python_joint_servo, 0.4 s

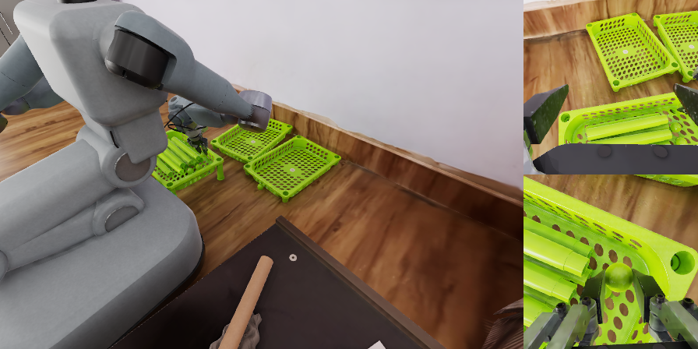R joints -11 82 -73 94 116 -11 71, 324 125 145, 29 13 -95, 37 -93 -1, 28. L joints 116 -76 -73 -136 -19 32 39, 304 325 381, 79 -23 -57, -28 -96 -1, 101. Camera -249 -723 866, 58 49 -66, 64 -77 0
right.servo_j([-0.198, 1.425, -1.271, 1.641, 2.019, -0.187, 1.236])
right.gripper.move(0.028)
left.servo_j([2.021, -1.327, -1.266, -2.380, -0.337, 0.561, 0.680])
left.gripper.move(0.101)

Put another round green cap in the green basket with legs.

right.servo_j([-0.256, 1.467, -1.320, 1.494, 1.958, -0.180, 1.137])
right.gripper.move(0.001)
